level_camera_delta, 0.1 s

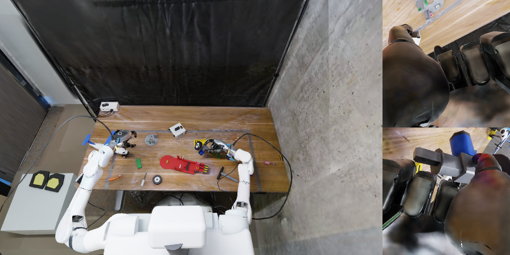R 119 1238 647, -91 37 -19, 7 -31 -95, 27, tips -27 -143 238, -27 -181 240, -7 -144 142, 13 -146 138, 32 -150 128. L -342 1132 641, 27 94 21, -7 -20 98, 45, tips -36 142 233, -37 198 234, -12 152 144, 5 158 133, 24 162 123. Camera 1373, 2 83 55, 100 -2 0

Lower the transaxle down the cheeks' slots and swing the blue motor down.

R492493507491500506473t500500500i500501500 L536509487510504501499m500500500
